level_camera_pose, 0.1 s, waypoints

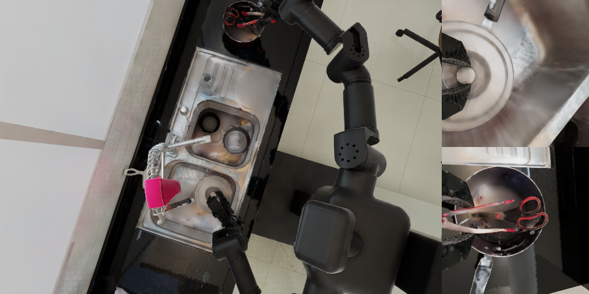R 168 1195 618, -31 94 14, 38 -1 93, 38. L -36 1422 -164, -32 85 42, 79 0 61, 27. Camera 1532, 0 100 5, 100 0 0
R542799404469594514538499593038 L491855209468585542579500561027

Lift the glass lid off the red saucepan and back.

R542805404468594514538499593000 L491856209468585542579500561000
